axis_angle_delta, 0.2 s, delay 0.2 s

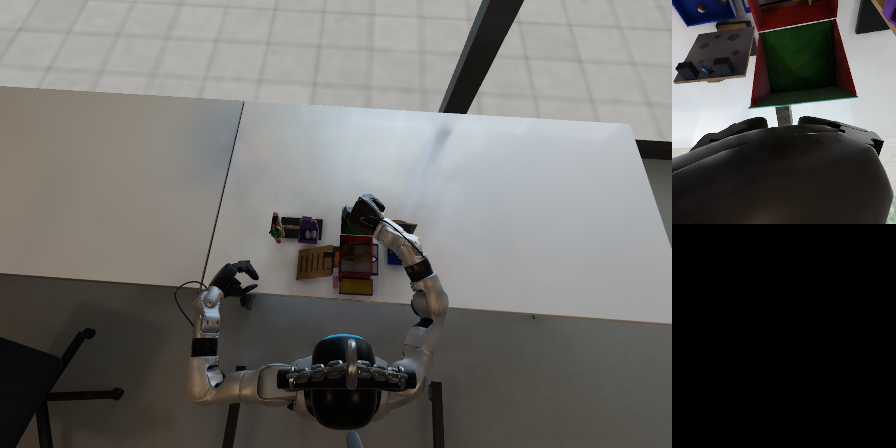R 442 -59 274, 52 -13 -84, 21 98 -1, 26, tips -30 65 134, -28 94 126, -56 38 53. L 255 249 176, 0 -90 -45, 100 3 -6, 12, tips 28 73 126, 28 92 122, 58 42 50. Camera 26 15 1137, 40 1 -92, 3 -100 0

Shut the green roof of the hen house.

right position: 0.0 0.0 0.0; gripper: 3.3; thumb: 0.0 0.0 0.0; middle: 0.0 0.0 0.0
left position: 0.3 1.4 0.9; rotation: 0.78 -0.60 0.17 3.9; gripper: 1.8; thumb: 0.0 0.1 0.0; index: 0.0 0.0 0.0
